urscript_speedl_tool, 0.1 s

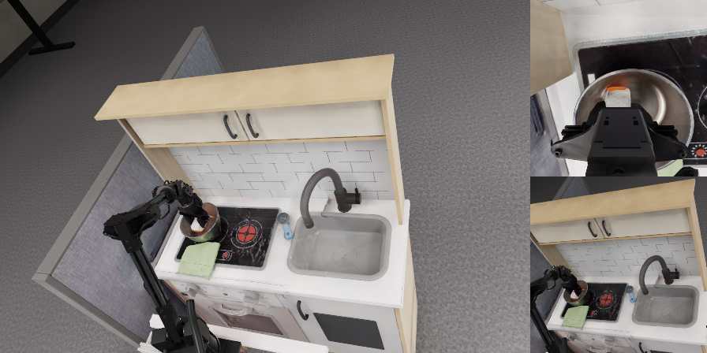R -479 850 697, -8 100 2, 93 8 -37, 26. Camera 952, -23 70 67, 95 31 0

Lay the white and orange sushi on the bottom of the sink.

speedl(in_tool([-0.031, 0.051, -0.151, -0.06, -0.06, -0.04]), a=5)
rq_move(191)
